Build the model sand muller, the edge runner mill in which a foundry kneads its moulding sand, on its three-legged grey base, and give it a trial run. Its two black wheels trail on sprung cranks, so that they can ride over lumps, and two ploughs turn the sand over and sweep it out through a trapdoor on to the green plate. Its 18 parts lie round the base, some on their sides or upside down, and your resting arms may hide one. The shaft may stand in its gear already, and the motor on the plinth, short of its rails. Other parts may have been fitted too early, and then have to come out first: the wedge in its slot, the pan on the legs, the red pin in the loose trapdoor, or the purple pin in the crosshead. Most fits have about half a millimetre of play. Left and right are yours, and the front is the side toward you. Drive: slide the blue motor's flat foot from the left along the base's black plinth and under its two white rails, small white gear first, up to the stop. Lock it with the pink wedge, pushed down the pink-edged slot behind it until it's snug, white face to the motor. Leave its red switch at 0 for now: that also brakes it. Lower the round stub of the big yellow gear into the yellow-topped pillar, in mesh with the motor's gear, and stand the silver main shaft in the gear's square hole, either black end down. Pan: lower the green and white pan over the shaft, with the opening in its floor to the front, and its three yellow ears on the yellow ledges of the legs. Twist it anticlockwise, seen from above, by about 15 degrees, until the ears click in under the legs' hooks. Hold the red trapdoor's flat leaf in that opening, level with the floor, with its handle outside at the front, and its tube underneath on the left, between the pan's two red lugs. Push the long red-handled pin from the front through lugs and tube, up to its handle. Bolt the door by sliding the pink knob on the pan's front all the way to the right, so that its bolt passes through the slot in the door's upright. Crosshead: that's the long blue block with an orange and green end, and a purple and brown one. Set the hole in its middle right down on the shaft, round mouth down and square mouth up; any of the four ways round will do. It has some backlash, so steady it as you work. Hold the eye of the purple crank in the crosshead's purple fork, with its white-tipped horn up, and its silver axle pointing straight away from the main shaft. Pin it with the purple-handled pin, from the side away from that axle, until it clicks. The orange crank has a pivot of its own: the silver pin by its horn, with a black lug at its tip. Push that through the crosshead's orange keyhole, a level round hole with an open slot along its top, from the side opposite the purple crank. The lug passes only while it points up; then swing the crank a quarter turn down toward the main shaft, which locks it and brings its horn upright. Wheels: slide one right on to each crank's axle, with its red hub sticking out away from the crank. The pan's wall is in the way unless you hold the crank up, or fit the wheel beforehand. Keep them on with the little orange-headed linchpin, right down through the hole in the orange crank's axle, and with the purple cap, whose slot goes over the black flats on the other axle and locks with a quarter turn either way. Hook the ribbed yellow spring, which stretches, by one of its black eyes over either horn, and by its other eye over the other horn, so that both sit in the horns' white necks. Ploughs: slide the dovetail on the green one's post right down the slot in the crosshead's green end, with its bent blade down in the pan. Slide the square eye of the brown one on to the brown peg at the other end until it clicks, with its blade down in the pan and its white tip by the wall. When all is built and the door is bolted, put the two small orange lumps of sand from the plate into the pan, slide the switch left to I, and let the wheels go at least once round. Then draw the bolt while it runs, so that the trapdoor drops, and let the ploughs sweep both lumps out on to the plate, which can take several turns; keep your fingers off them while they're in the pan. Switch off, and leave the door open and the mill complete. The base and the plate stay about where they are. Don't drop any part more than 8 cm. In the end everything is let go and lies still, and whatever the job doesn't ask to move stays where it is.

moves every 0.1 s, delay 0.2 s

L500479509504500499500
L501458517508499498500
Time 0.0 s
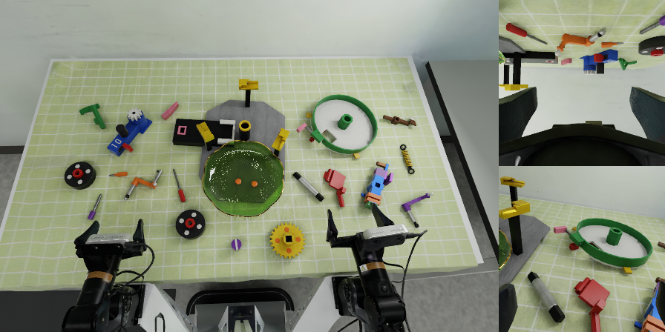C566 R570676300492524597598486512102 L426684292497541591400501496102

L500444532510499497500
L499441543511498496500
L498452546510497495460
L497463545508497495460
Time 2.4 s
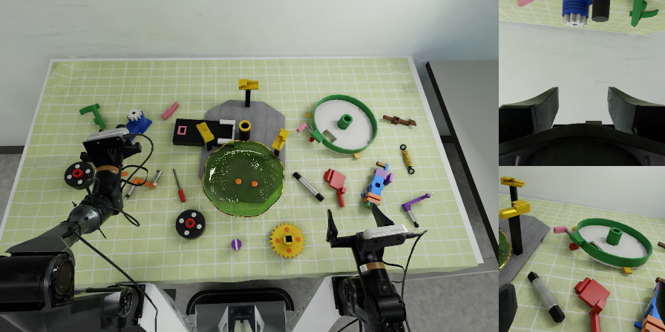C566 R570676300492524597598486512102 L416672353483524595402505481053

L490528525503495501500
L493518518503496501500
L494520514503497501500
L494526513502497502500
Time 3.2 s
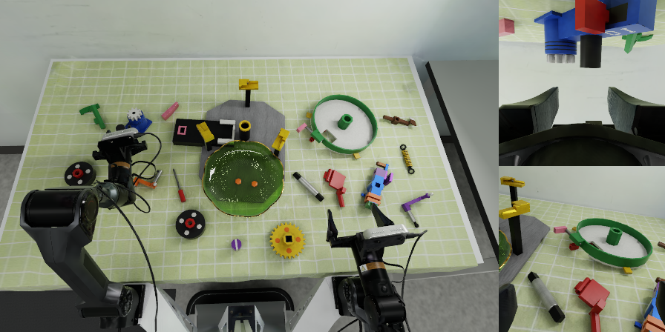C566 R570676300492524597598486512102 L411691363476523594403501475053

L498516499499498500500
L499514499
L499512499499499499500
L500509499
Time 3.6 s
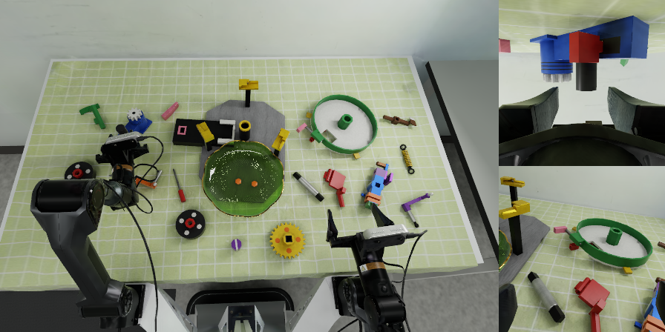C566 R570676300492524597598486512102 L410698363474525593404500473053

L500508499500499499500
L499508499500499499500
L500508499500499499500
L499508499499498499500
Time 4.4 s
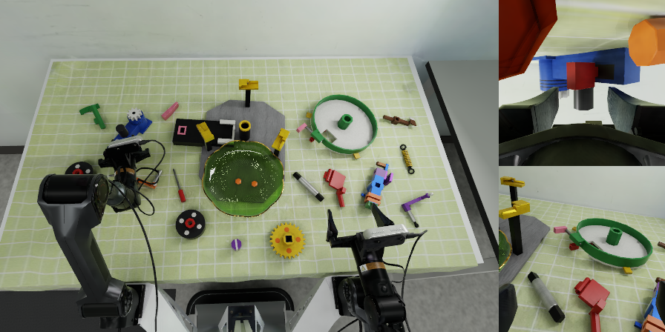C566 R570676300492524597598486512102 L410703362473528592404499472053

hold
L499499506502499499500
L497497512
L497497511
L496498511502500500500
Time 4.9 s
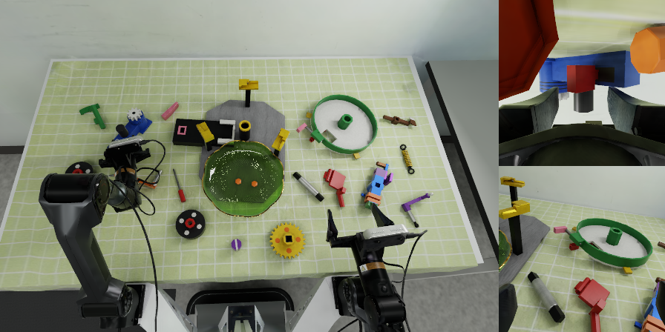C566 R570676300492524597598486512102 L410704363472528592404499471053

L496502510
L496503511
L497502508
L498503507
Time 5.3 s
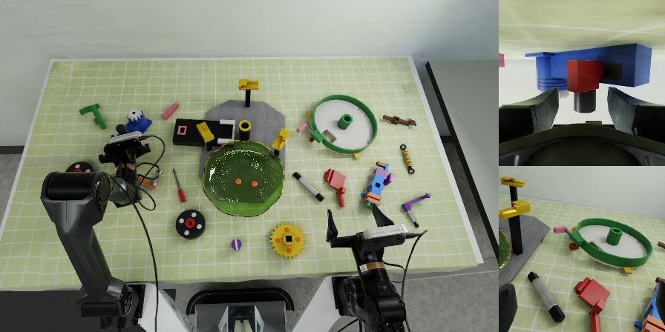C566 R570676300492524597598486512102 L409703366472525593404500471053

L499504507
L498504509
L498504509
L498503507
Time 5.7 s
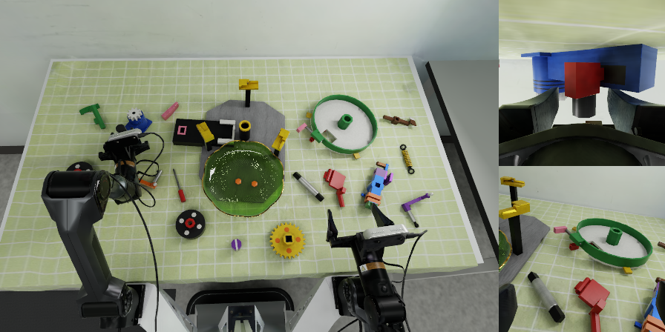C566 R570676300492524597598486512102 L408703369472525593404501470053

L499502504
L500502502
L500502501
hold
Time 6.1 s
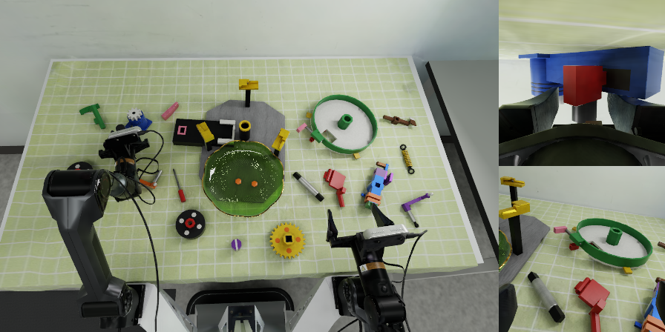C566 R570676300492524597598486512102 L407704370472525593404501470053

hold
hold
L500501501500500500460
L500500500500500500460
L500500500500500500463
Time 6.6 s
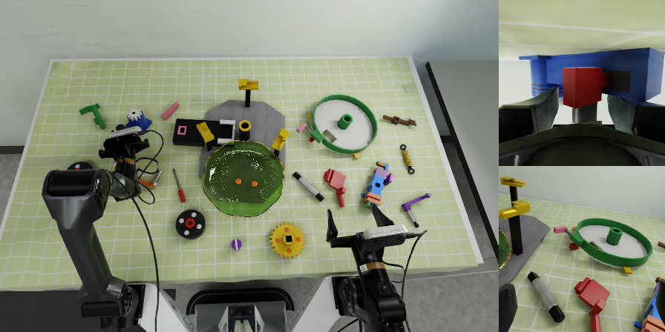C566 R570676300492524597598486512102 L408704371472525593404501471045

L500500500500500500475
L501500500500500500475
L501500500500500500475
hold
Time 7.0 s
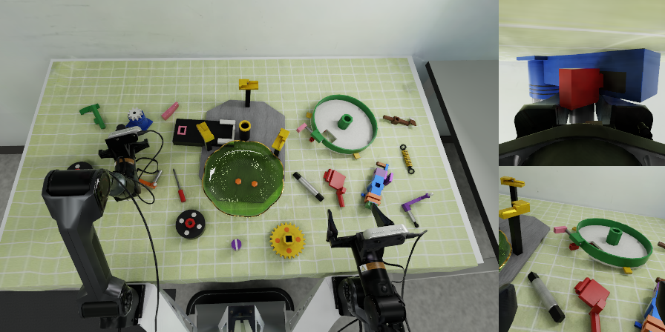C566 R570676300492524597598486512102 L407704371472526593404501471026

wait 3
L500485501501500500490
L501471502502501500490
L510459510505506500490
L519448519511511500490
L529440527516517500490
L535433531520520500490
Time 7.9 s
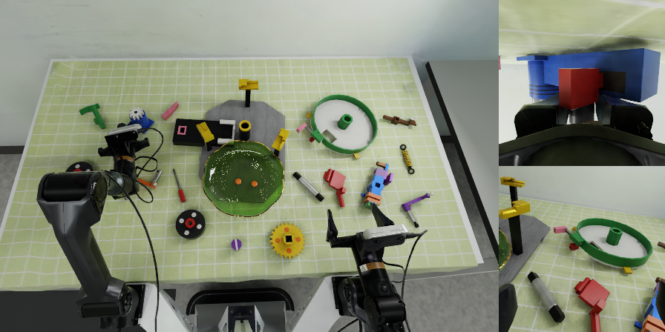C566 R570676300492524597598486512102 L409702371475530592403500474026

L539434528520522499490
L541438524519523499490
L542444518516523500490
L542448514515524500490
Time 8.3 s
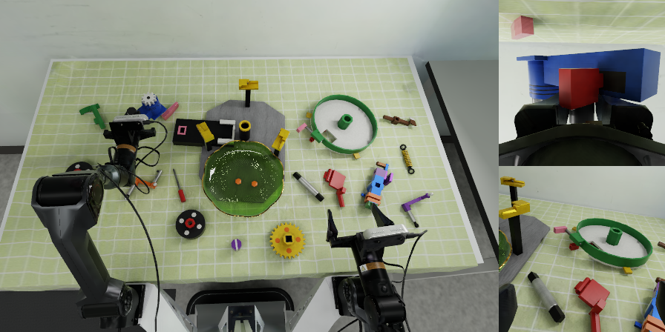C566 R570676300492524597598486512102 L420691380496520598400501496026

L542455509513524500490
L541460506511525500490
L540469501508525501490
L539476497506525501490
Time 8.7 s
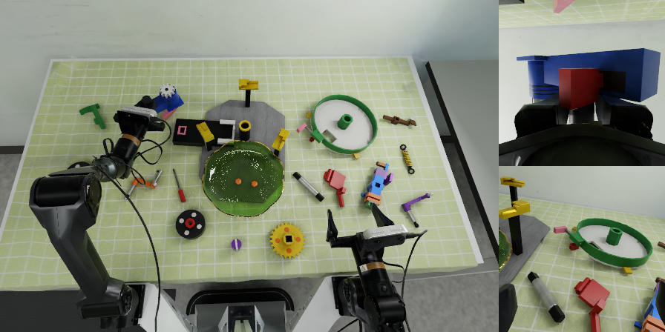C566 R570676300492524597598486512102 L433684384522513597403499523026

L537487492503525501490
L535494489501524501490
L532502486498524501490
L528506484497522501490
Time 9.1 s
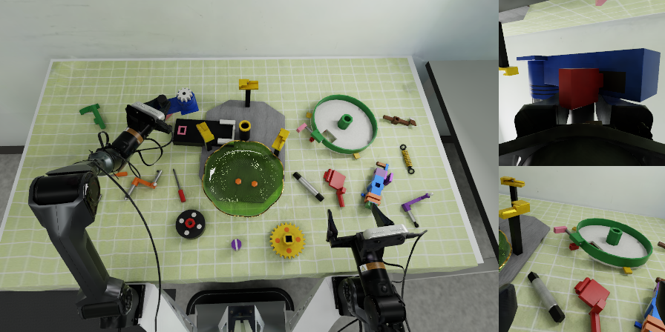C566 R570676300492524597598486512102 L445684383547516587412495548026

L520499488499516499490
L515498489499512498490
L512497491499510497490
L510496492499509496490
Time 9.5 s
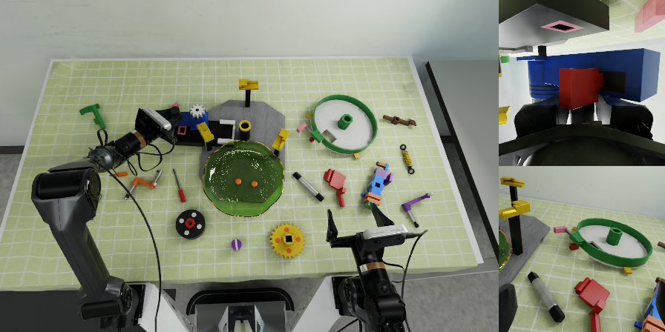C566 R570676300492524597598486512102 L453692378563525573425496566026

L510495493500508496490
L508491495501506496490
L509488498503504495490
L510490499503503495490
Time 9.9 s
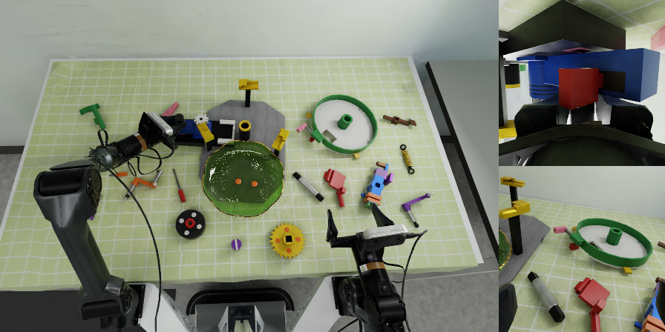C566 R570676300492524597598486512102 L455697375568530567430499572026

L510491500503502496490
L510493500503502496490
L511494500502502497490
L512495500502502497490
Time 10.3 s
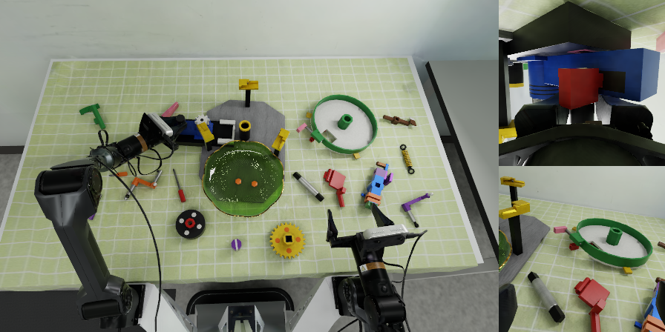C566 R570676300492524597598486512102 L456697375570529566431500573026

L511494500502501497490
L509494500502501498490
L507494500502501498490
L506494499502501498490
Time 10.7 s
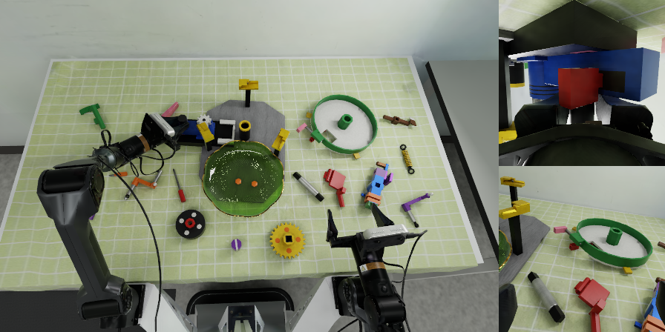C566 R570676300492524597598486512102 L457698375570528565432500573026

L505494499
L505494499
L505494499
L504495499
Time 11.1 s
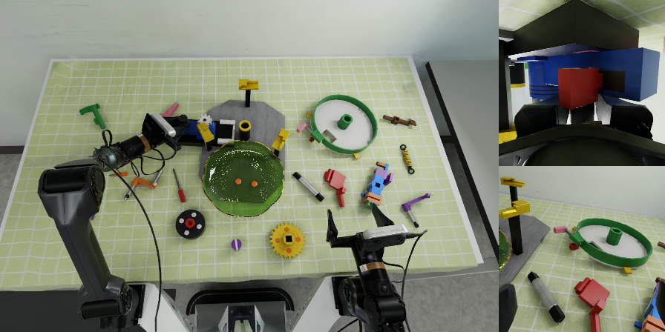C566 R570676300491524597598486512102 L458698375570527565432500573026

L502495500
L501495500
L500495500
L499496500
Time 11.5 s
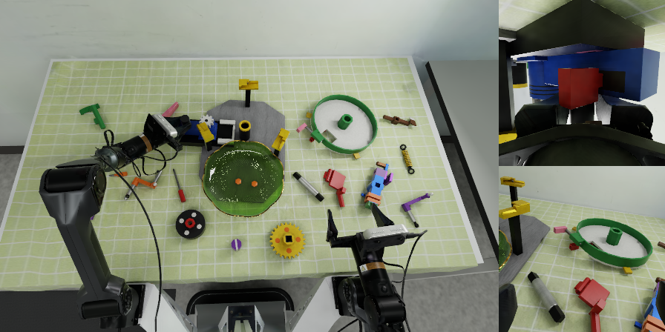C566 R570676300492524597598486512102 L459698375571527565433499574026

L499496501
L499496501
L499497501
L499497501
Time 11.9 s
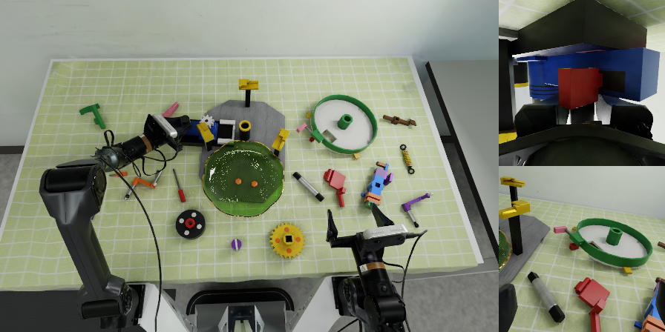C566 R570676300491524597598486512102 L459697375572526565433500574026

L499497501
L499498501
L499498501
L499498501
hold
hold
hold
L501500500
L502501500501500502490
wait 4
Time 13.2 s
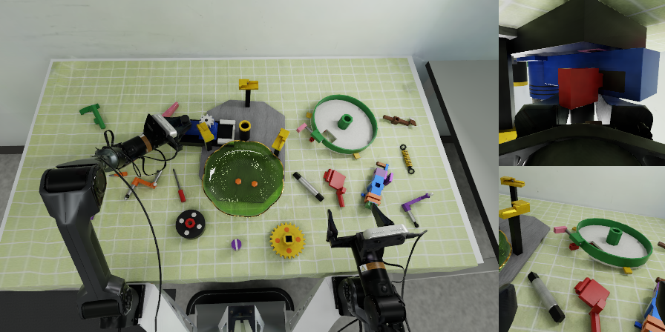C566 R570676300491524597598486512102 L459697375571526565433500574026

L500501500
L499501500
L498501500
hold
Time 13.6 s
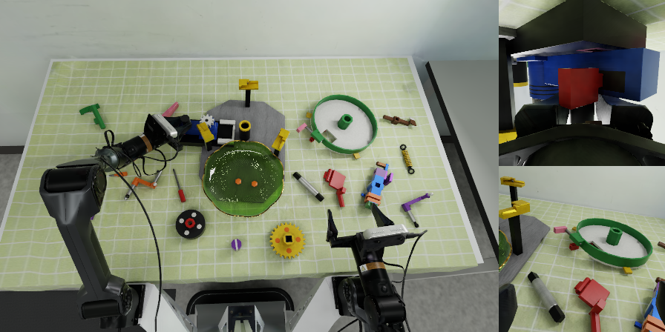C566 R570676300491524597598486512102 L459697375571526565433499574026

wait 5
L502501499
L504501499
L505501499
L507501499
L509500499
L510500499
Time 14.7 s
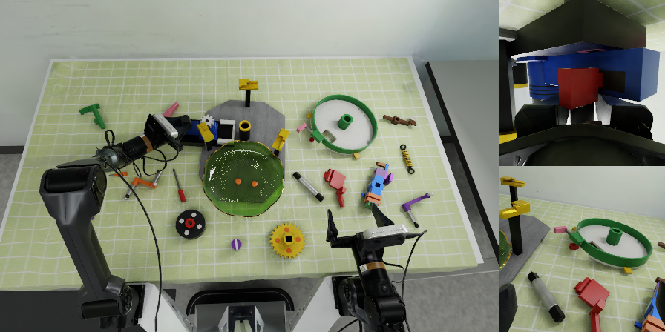C566 R570676300491524597598486512102 L460697375571527565433498574026

L510500499
L510500499
L509500499
L509500499
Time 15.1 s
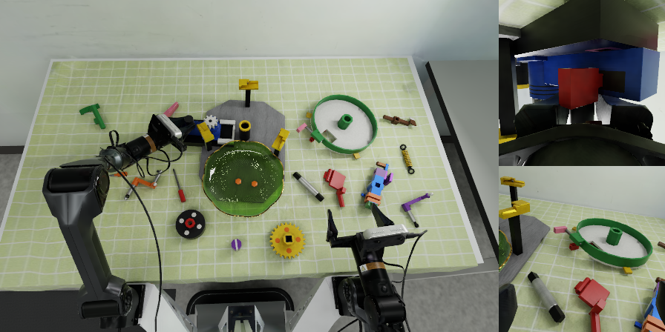C566 R570676300491524597598486512102 L462697375571527565433498574026

L510500499
L509500499
L510500499
L511500499
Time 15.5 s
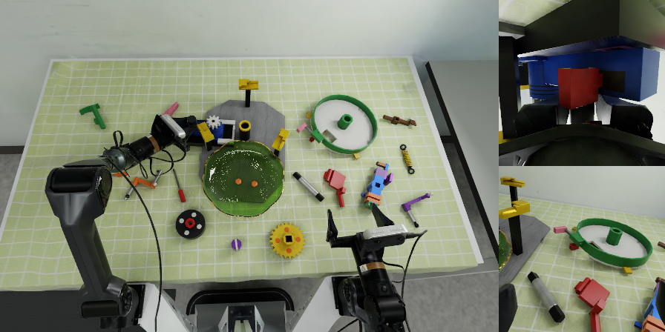C566 R570676300491524597598486512102 L465697375571527565433499574026

L510500499
L510500499
L511500499
L510500499
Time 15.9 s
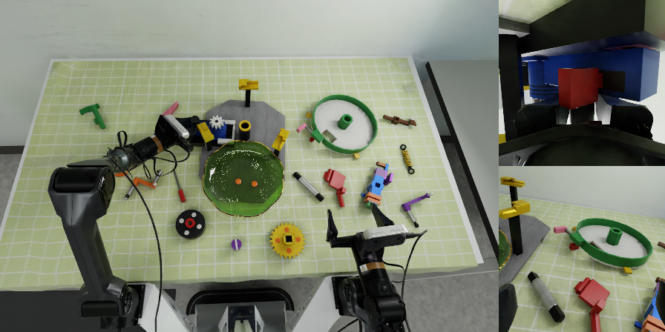C566 R570676300491524597598486512102 L467697374571527565432499574026

L511500499
L511499499
L510499499
L510499498500501499490
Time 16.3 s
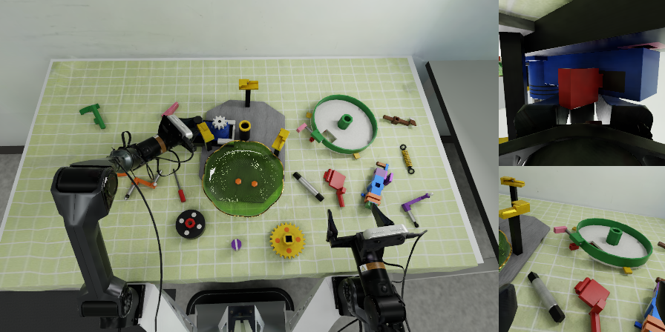C566 R570676300491524597598486512102 L469698374571527565432499574026

L511498497500502499490
L511498497
L512497496501503499490
L515497495501504498490
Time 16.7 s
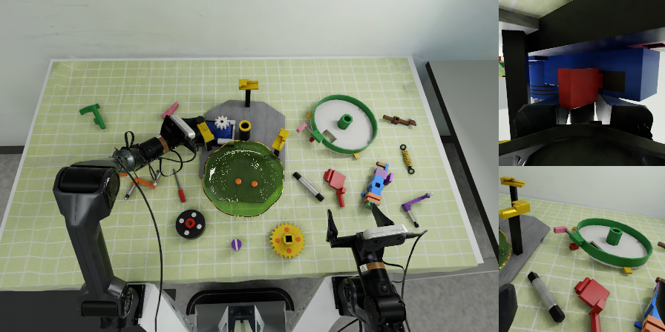C566 R570676300491524597598486512102 L471697374571527565432499574026

L516496494501504498490
L515496494501504498490
L515497494501504498490
L515496494501504498490
L515496494501504498490
L515497494501504498490
L514497495501504498490
L500500500500500500490
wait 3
L496500500
L492500501
L487500501
L483500502
L481500501
L476499502
L473499503
L473500502
L477500502
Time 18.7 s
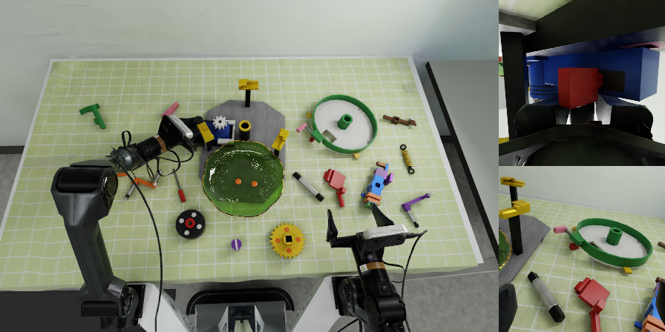C566 R570676300491524597598486512102 L469697374571527565433499574026

L480500502
L482500502
L483500502
L483500502
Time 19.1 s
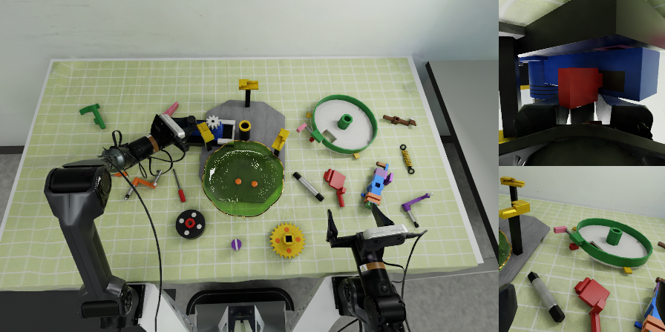C566 R570676300491524597598486512102 L464697374571527565433498574026

L483501502
L485501502
L488502502
L490503503
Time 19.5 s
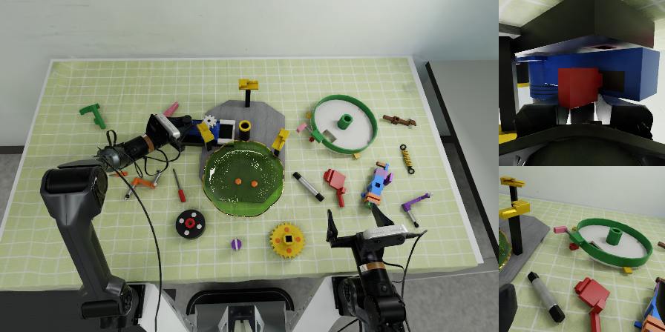C566 R570676300491524597598486512102 L461697374572527565433498575026

L490503504
L489503504
L489503504
L491504503
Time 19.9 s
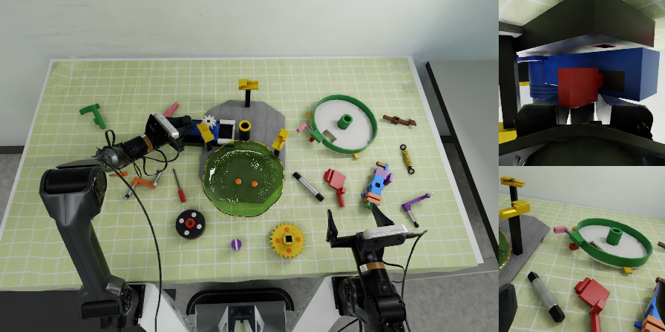C566 R570676300491524597598486512102 L461696374572526564434498575026

L495504502
L498502501
hold
hold
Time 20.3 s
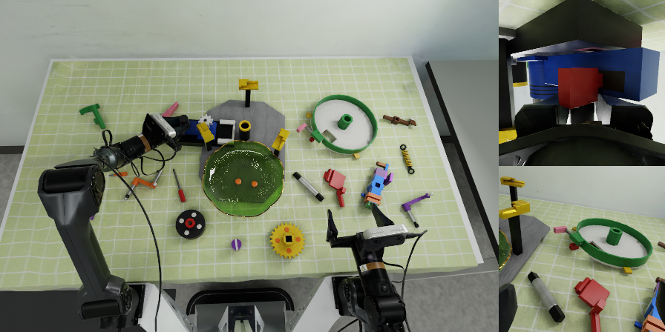C566 R570676300491524597598486512102 L458697375571527565433499574026

hold
L502501500
L505502499500500501490
L506502499
L504502499
L503502499
L502502500
L501502500
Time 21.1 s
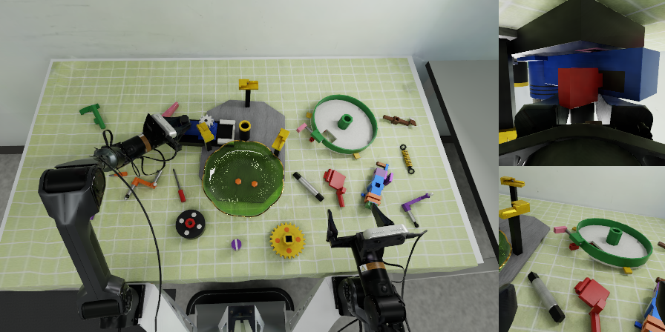C566 R570676300491524597598486512102 L459697375572527564433499575026

L501502500
L501502500
L500502500
hold
hold
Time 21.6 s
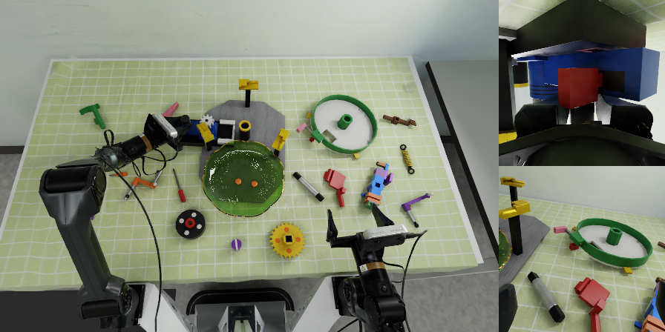C566 R570676300491524597598486512102 L459697375571527565433498574026

L501501499
L503501499
L505501499
L507501499
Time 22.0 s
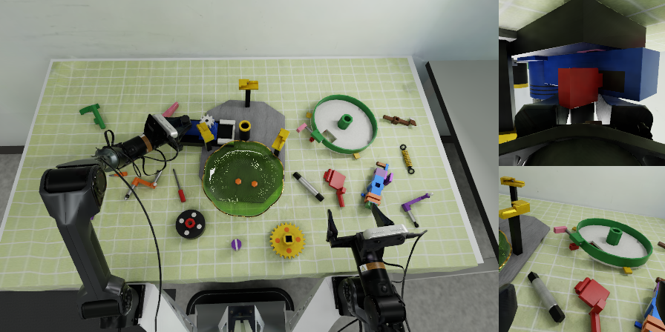C566 R570676300491524597598486512102 L459697375571527565433499574026

L508500499
L509500499
L507500499
L507500499
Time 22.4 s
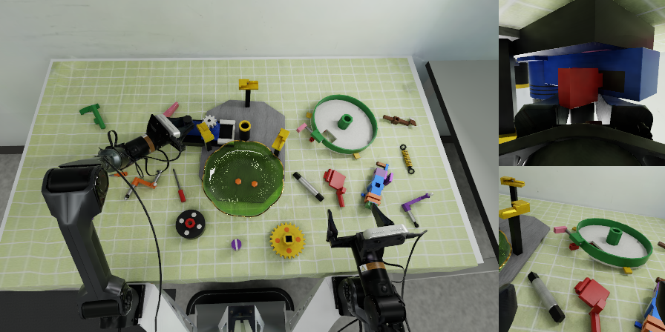C566 R570676300491524597598486512102 L461698375571527565433500574026

L510500499
L510500499
L500500500500500500490
L500500500
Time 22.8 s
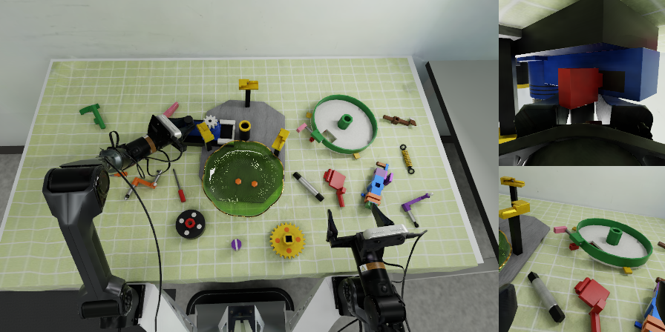C566 R570676300491524597598486512102 L462698375571527565432500573026

L498500500
hold
L501500500
L504500500
L504500500
L507499499
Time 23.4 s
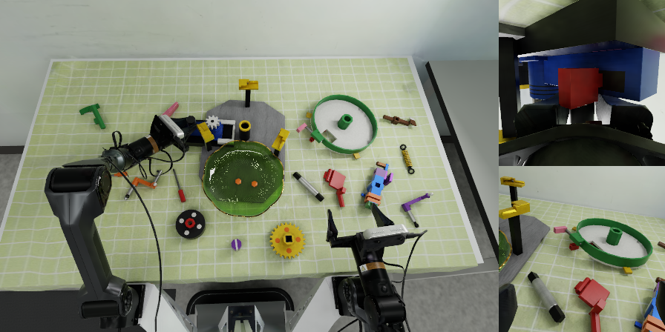C566 R570676300491524597598486512102 L464698374571526565432500574026

L509499499
L508500499
L508499499
L509499500
